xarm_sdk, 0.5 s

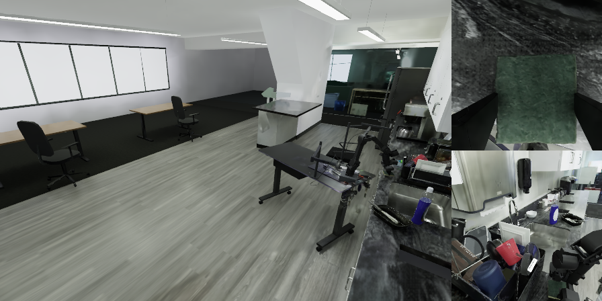R 292 199 182, 34 10 -94, 30 -95 1, 65. Camera 208 -2235 1180, -56 73 -38, 79 61 0
arm.set_servo_cartesian([292.5, 198.9, 182.3, 179.5, -20.5, 17.4])
arm.set_gripper_position(639)

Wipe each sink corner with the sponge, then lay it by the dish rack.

arm.set_servo_cartesian([296.7, 217.8, 174.1, 179.1, -22.2, 16.5])
arm.set_gripper_position(595)
